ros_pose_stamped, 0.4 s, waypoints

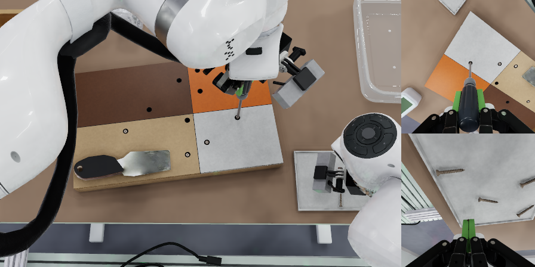R 314 -352 31, -7 -42 -91, 99 -17 0, 3. L 486 -51 203, 0 0 -100, -75 66 0, 27. Camera 153 0 856, 34 3 -94, 1 -100 -3
right_pose: {position: {x: 0.3135, y: -0.3519, z: 0.0312}, orientation: {x: 0.746, y: 0.630, z: -0.167, w: 0.139}}
right_gripper: {position: 0.0029}
left_pose: {position: {x: 0.4858, y: -0.0511, z: 0.2030}, orientation: {x: -0.409, y: 0.912, z: -0.001, w: 0.002}}
left_gripper: {position: 0.0267}

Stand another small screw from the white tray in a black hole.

right_pose: {position: {x: 0.3153, y: -0.3517, z: 0.0216}, orientation: {x: 0.691, y: 0.691, z: -0.150, w: 0.152}}
right_gripper: {position: 0.0000}
left_pose: {position: {x: 0.4868, y: -0.0532, z: 0.1987}, orientation: {x: -0.049, y: 0.999, z: -0.001, w: -0.001}}
left_gripper: {position: 0.0000}
